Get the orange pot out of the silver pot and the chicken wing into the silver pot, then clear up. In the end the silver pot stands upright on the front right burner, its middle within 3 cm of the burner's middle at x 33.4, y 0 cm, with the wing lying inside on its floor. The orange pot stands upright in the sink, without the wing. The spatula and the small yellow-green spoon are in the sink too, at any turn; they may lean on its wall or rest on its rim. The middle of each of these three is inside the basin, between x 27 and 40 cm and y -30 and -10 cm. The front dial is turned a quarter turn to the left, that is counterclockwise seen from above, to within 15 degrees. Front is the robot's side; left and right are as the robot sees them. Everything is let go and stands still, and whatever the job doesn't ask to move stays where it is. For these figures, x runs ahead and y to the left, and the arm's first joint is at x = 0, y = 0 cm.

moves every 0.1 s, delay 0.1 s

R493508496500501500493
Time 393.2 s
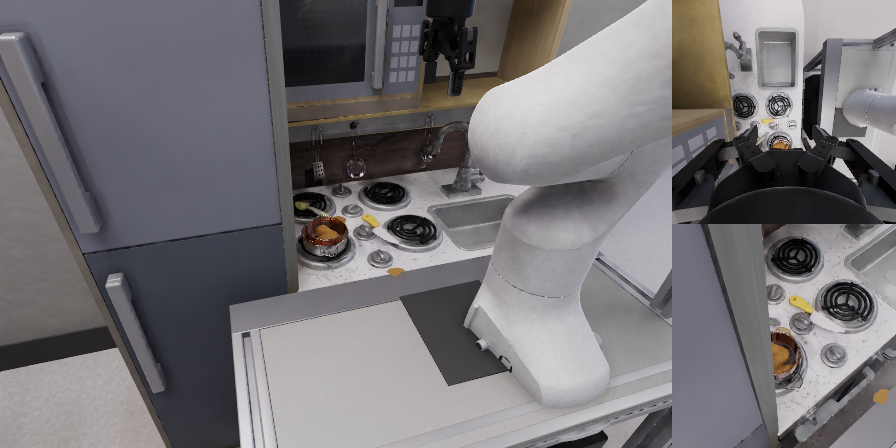C535 R546549424503600497527496404085e575461312

R485515492500501501493
R476525486501502501480
R467534481501504502487
R464539478501504502488
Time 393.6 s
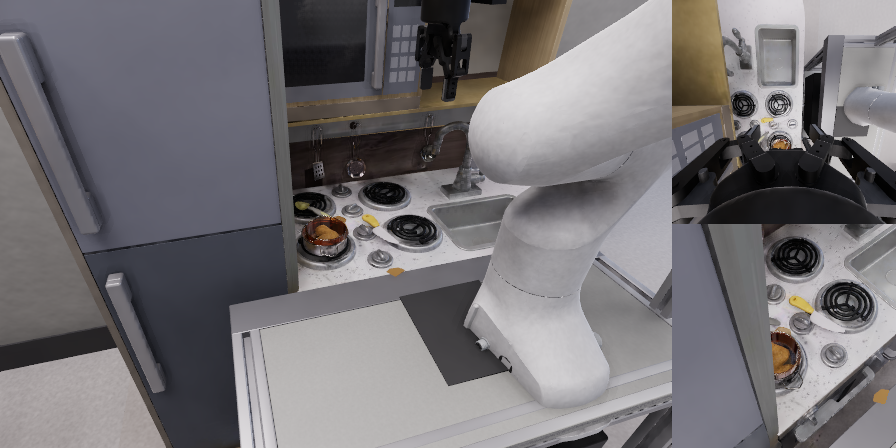C535 R543551422503600497526496404071e575461312

R473531482500504502500
R474530482500504502486
R472530483501504502486
R468534481501505502487
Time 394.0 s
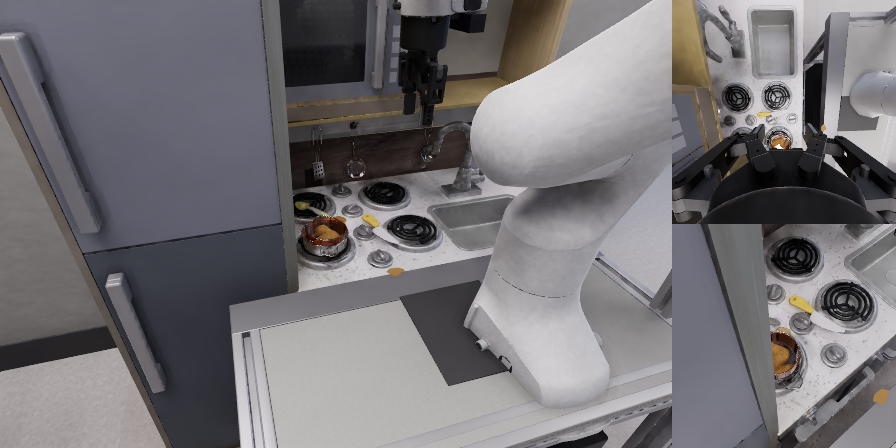C535 R535560417502600498524497403058e575461312

R474529484500504502500
R473532483500504502488
R472534484499504502488
R468539482499504502489
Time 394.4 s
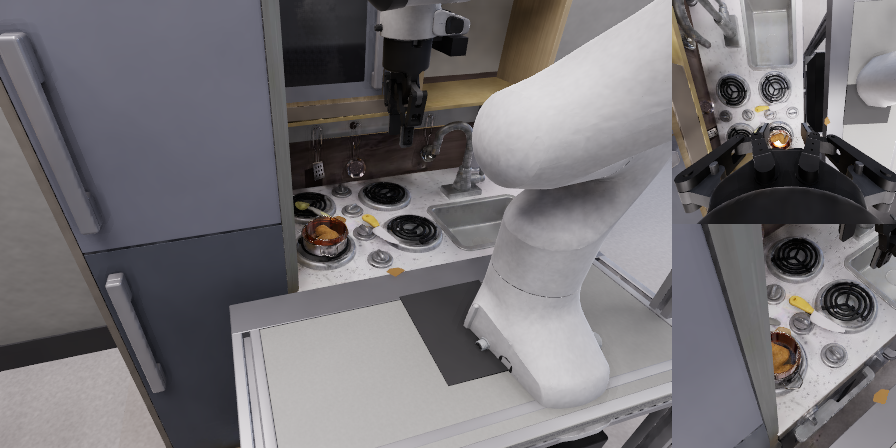C535 R528567413501600500522500402045e575461312

R474532485498503501500
R473535485498503501490
R472536485498504502490
R468541484499504502491
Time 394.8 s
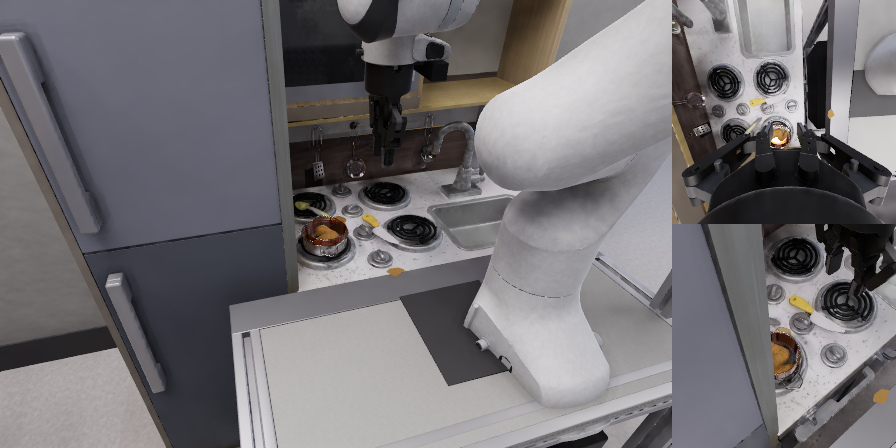C535 R521575409500600501520501402034e574459316

R475534486498503501500
R475537486498503501494
R474538486498503501494
R471543486498503501494
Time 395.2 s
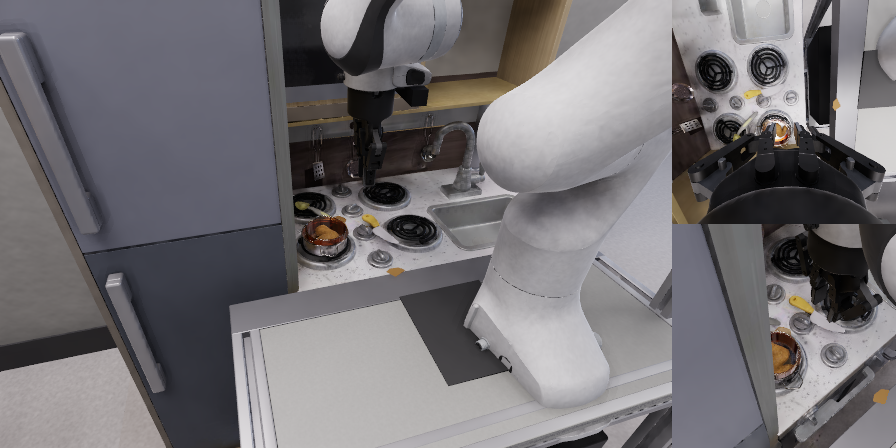C535 R513583406499600502518502402026e570456324

R477536487498503501500
R477538487497503501500
R478537489497503501500
R478536491497502501500
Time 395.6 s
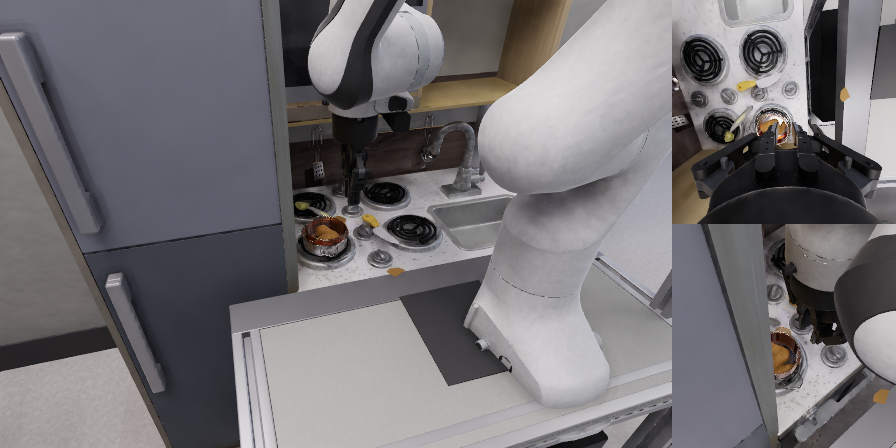C535 R507592404499600503517503402023e564454334

R478533492497502500500
R480529494497502500500
R485521497
R489519499
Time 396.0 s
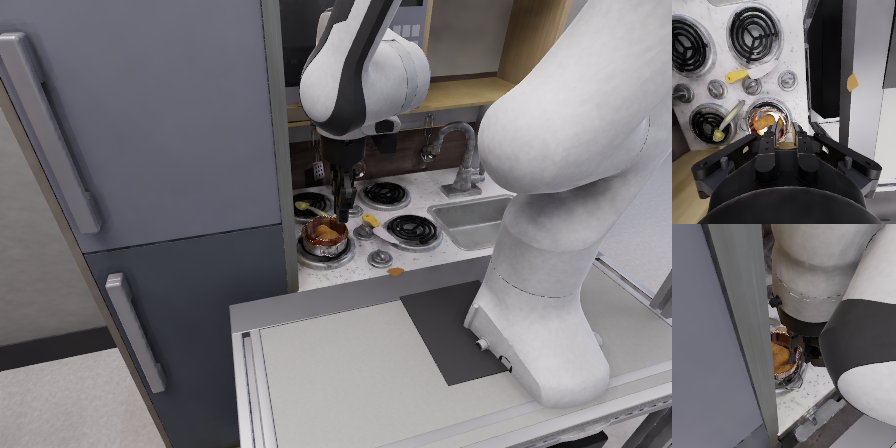C535 R502600401498600502516502401023e558454343

R491517500
R492516500
R492516499
R492516499
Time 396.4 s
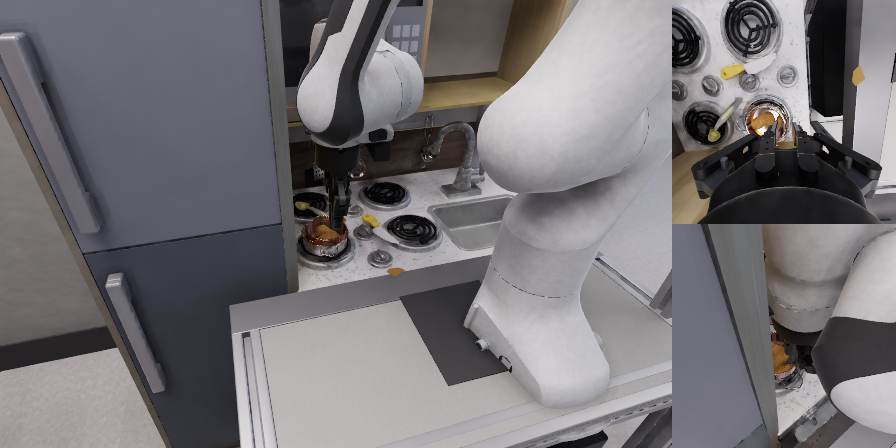C535 R500603401498600501516501401023e555454348

R491516499
R492515499
R493513499
R494510499
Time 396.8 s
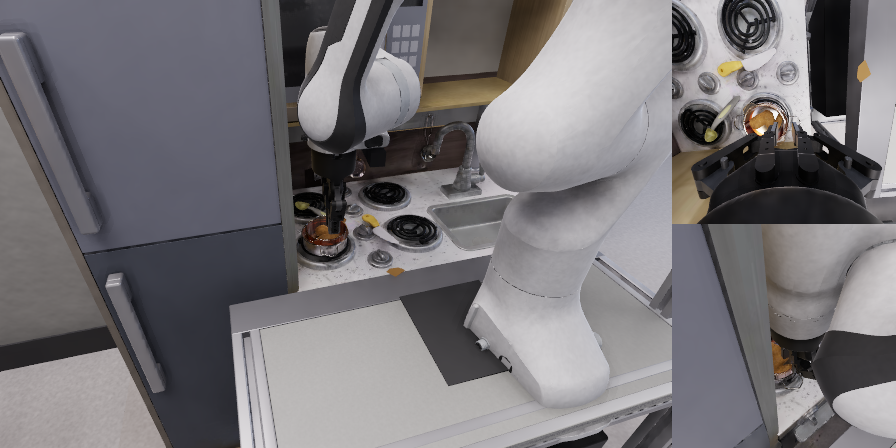C535 R499605401499600501516502401023e553454351

R496508500
R496507500
R497507500
R497507500
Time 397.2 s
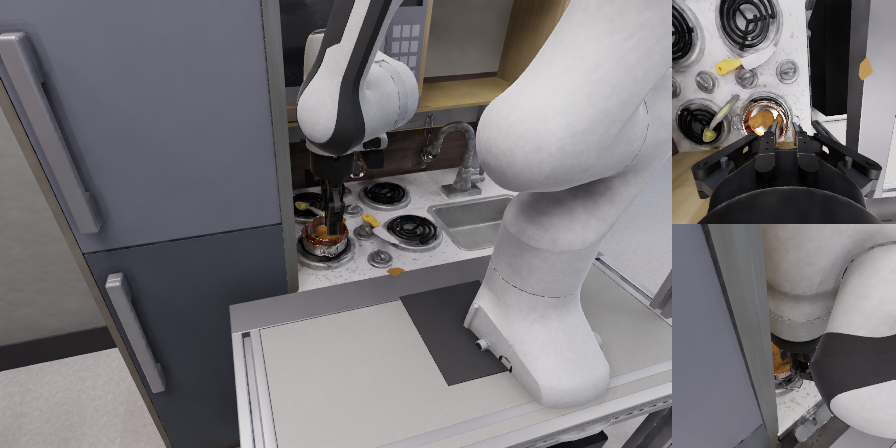C535 R498606401499600501516501401023e552455353

R497507499
R498505500
R499503500
hold
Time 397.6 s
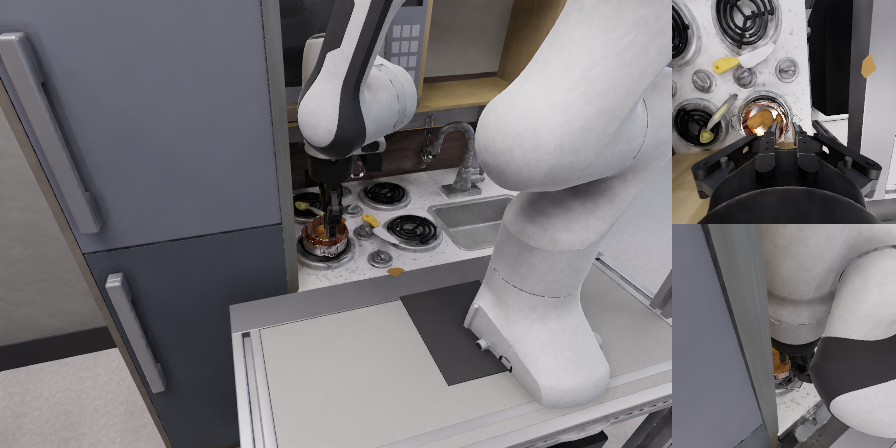C535 R498607401499600500515500401023e551455355

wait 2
R501498500
R501498500
R501498500
R501498500
R501498500
R501498500
R501498500
R501502500
R500506500
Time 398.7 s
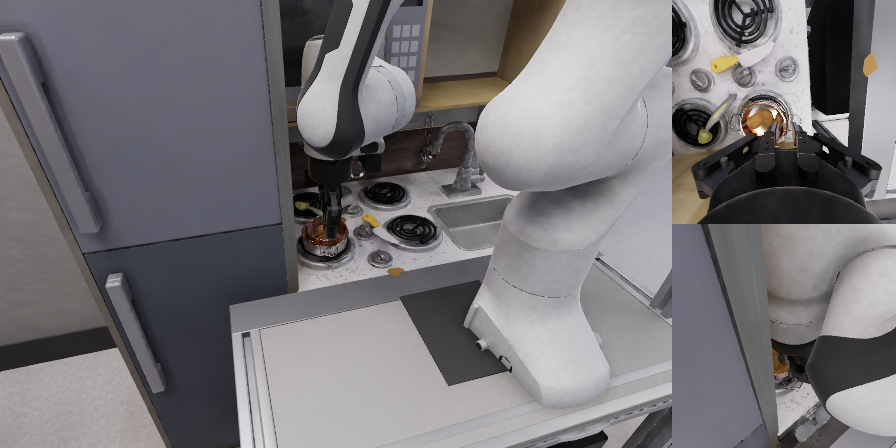C535 R497608401499600500515500401023e551455356

R500509500
R501512499500502500500
R502513498
R502515498
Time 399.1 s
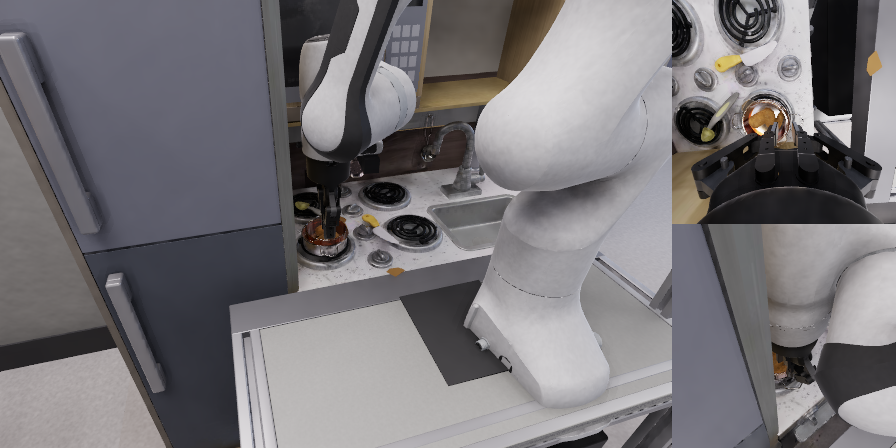C535 R497608401499600502516502401023e551455357

R502516498
R503515498
R503513499
R502510499
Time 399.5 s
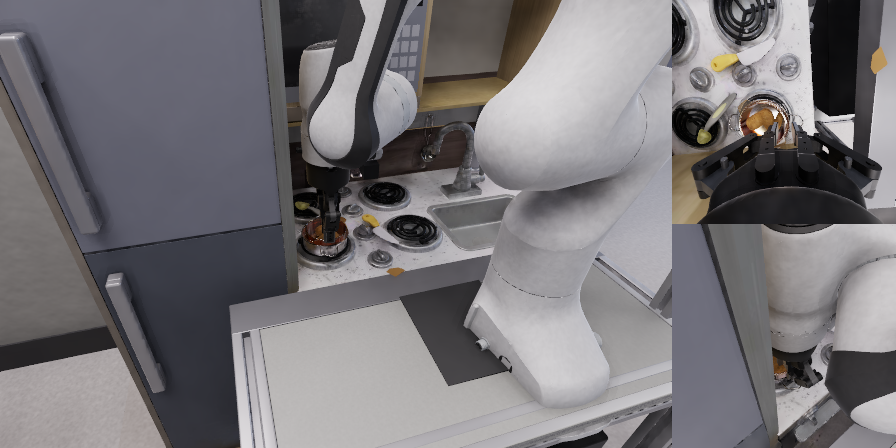C535 R497610401499600502515502401023e550456360

R502508500
R502507500
R502506501
R501506500
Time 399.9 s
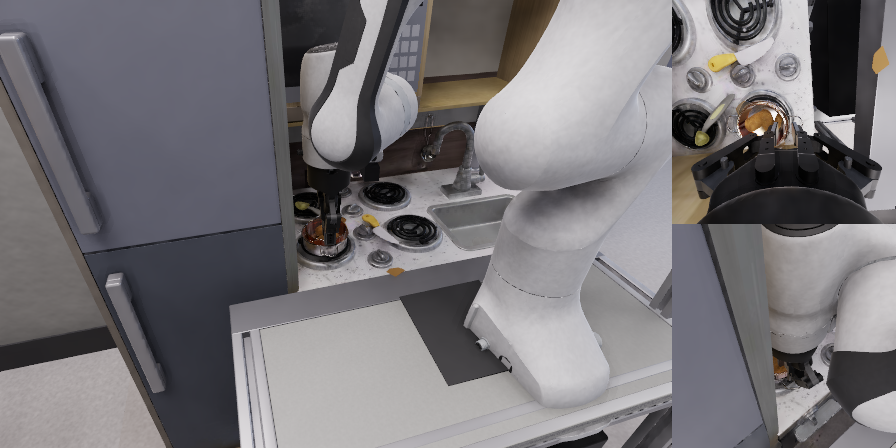C535 R497611401499600502515502401023e549456361

R500505500
R499503500
hold
R498499501
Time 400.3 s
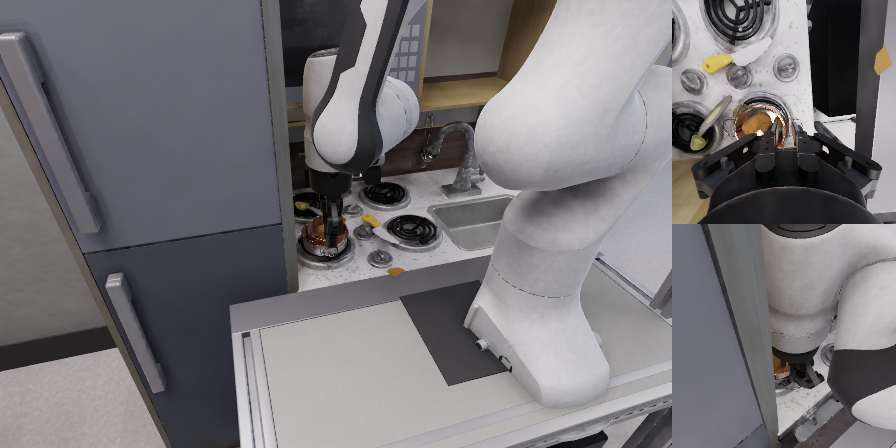C535 R498613400499600500514500401023e549457363

R498498501
R499498501
hold
hold
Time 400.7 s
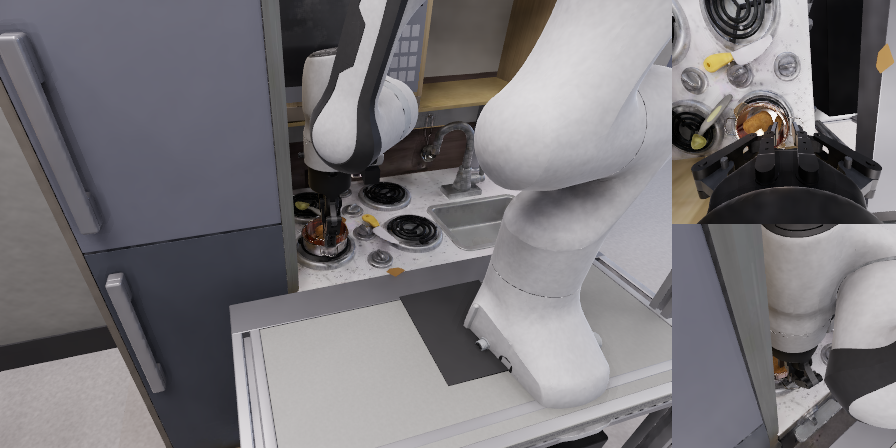C535 R497613401499600500514501401023e549457364

hold
hold
R501499499500500500477
R501499499500500500477
R501499499500500500478
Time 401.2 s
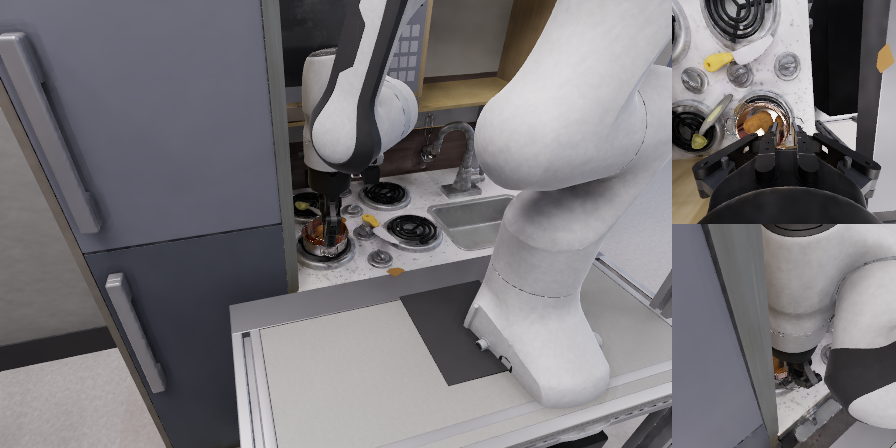C535 R497613401498600501514501401014e549457364

R501499499499500500493
R501499499499500500494
R501499499499500500494
hold
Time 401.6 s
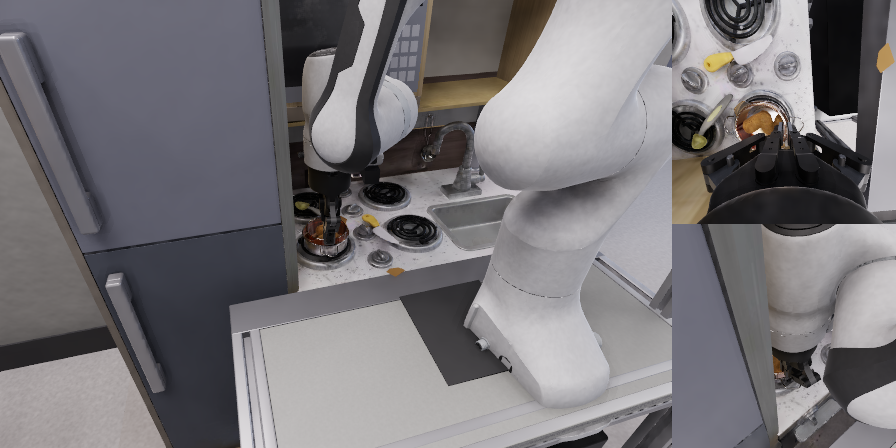C535 R497613401498600500514501401006e549457364

hold
hold
hold
R501497499
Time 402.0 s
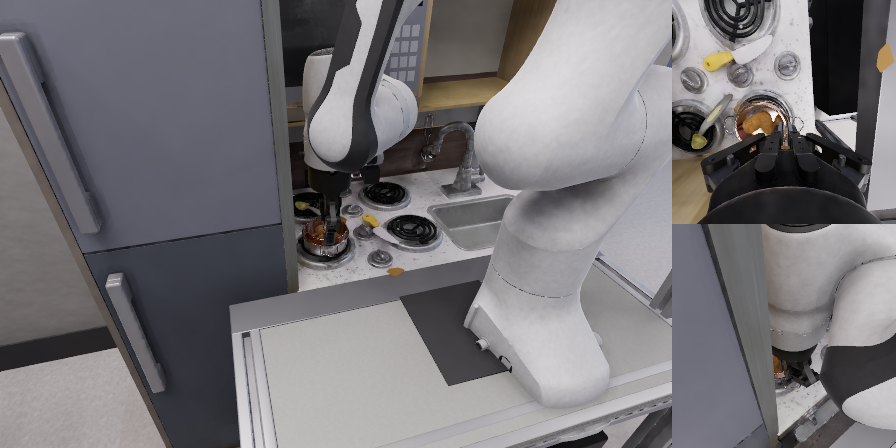C535 R497613401498600500514500401006e548457364

R501494499
R501486499
R501479501
R501473503
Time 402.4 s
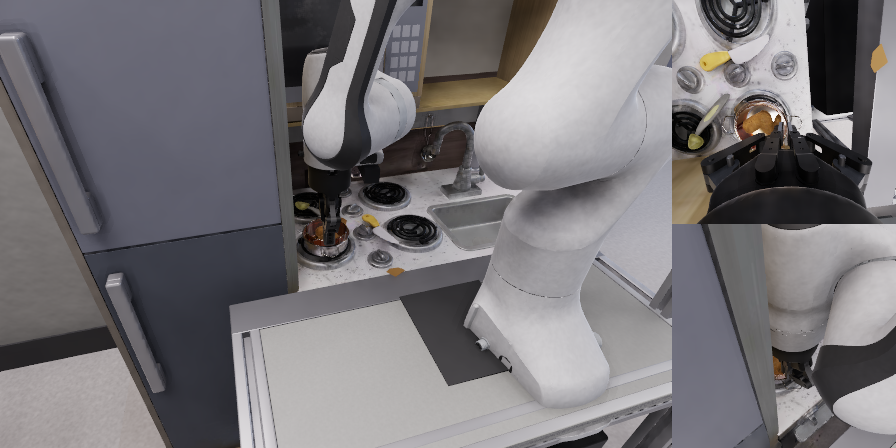C535 R497612399498600498514498401006e549457361

R501468506503500500494
R501470506504500500494
R500473504504500500494
R500481503503500500494
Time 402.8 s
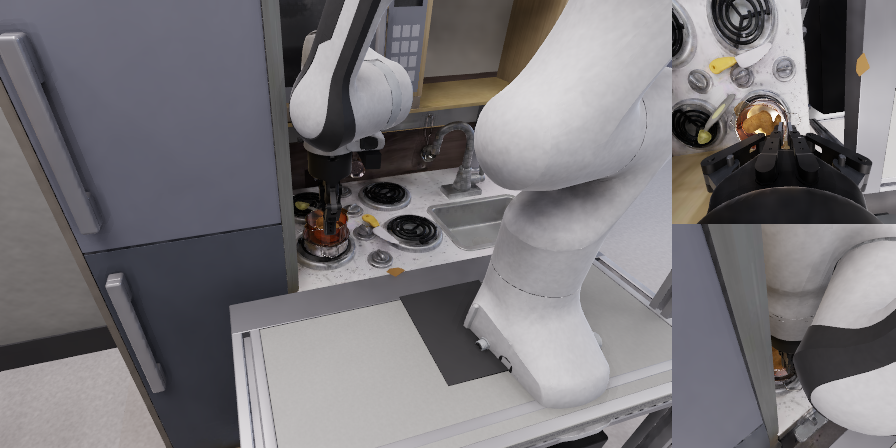C535 R497605400499600498514498401006e552455353

R500488502
R501493501
R501496501
R501496501
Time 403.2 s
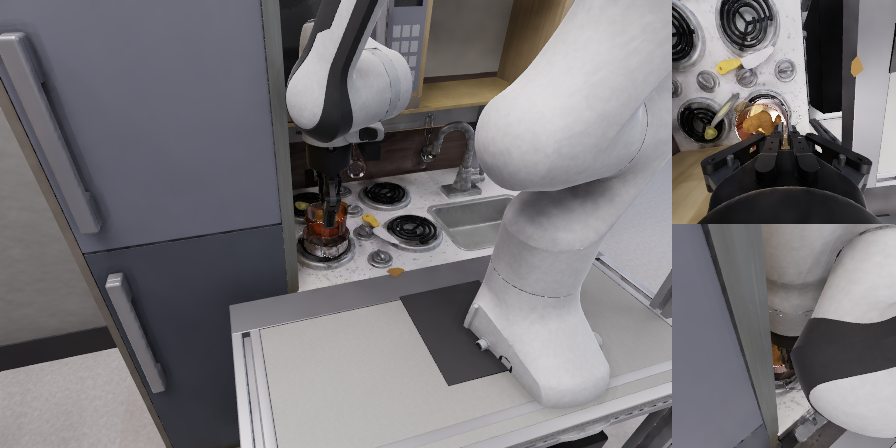C535 R497602400499600499514499401006e553454349

R501496501
R501496502
R502497502
R502498502
R503499501
hold
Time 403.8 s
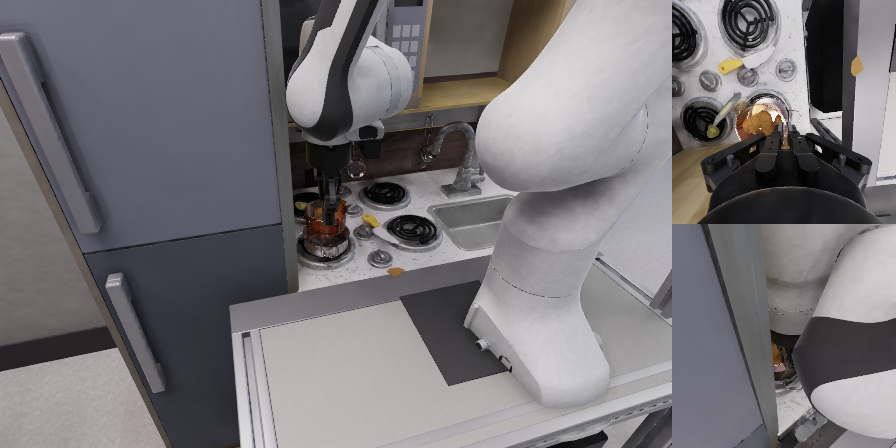C535 R497602401499600500514500401006e554454348

hold
hold
hold
hold
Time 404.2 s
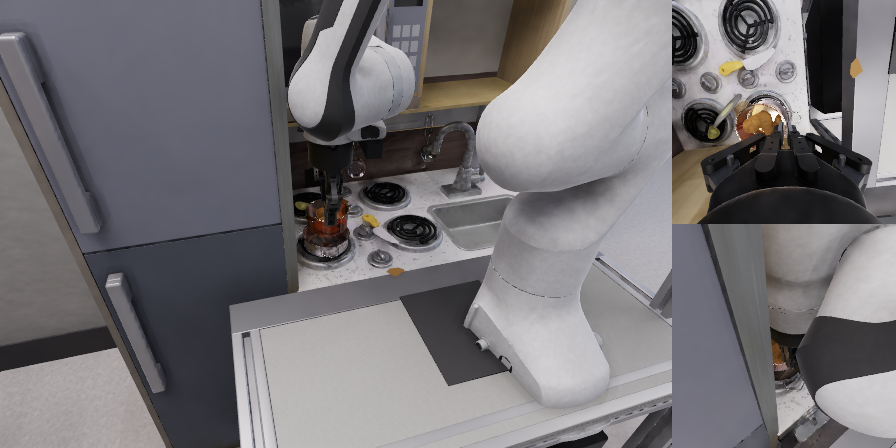C535 R498601401499600500514500401006e554454348

hold
R505500505500502500494
R511500510500504500494
R522501520500508500494
R532500527500511500494
R538500532501513500494
R533500527501511500494
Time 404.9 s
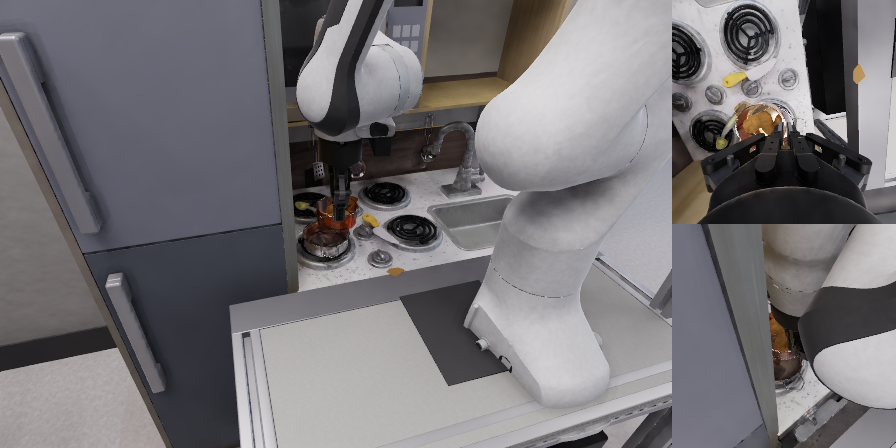C535 R503602405499600499505499400006e555454348

R534501526501510500494
R535501525501510500494
R540502527501511500494
R534502523502508500494
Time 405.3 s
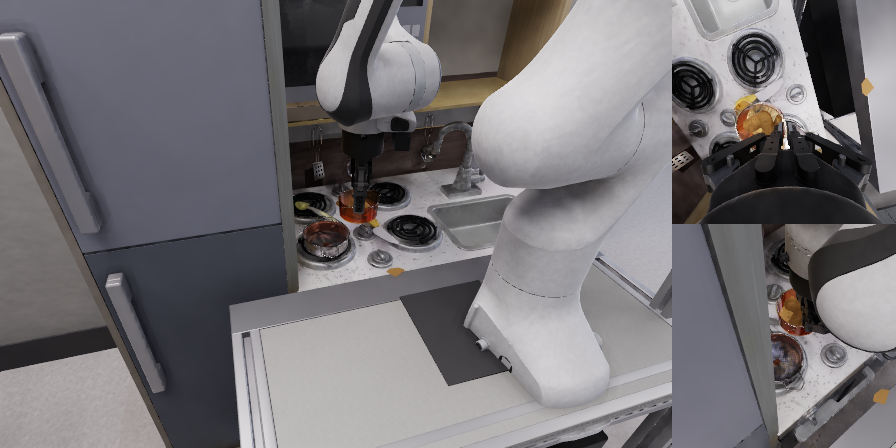C535 R513602413498600499492499400006e557454350

R537503522502508499494
R539504520502509499494
R544505521502510499494
R538504518502507499494
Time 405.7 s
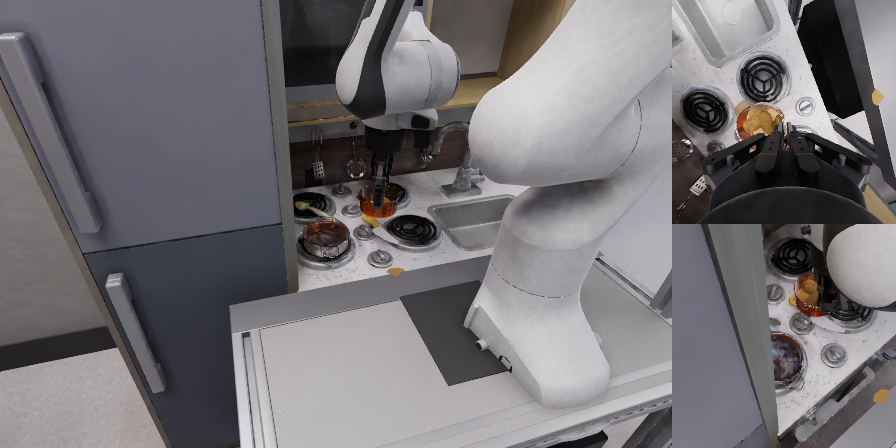C535 R523602418498600499481499402006e558454351

R541505517501507499494
R542506516501507498494
R547508517501509498494
R540508515501507498494
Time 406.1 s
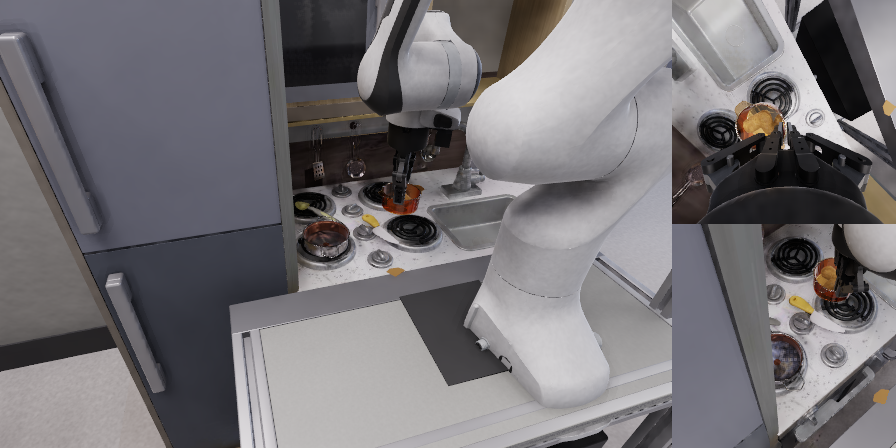C535 R535603423497600500470499405006e560454352

R541509514501507499494
R542511513501507499494
R547513514501508499494
R540513512500506498494
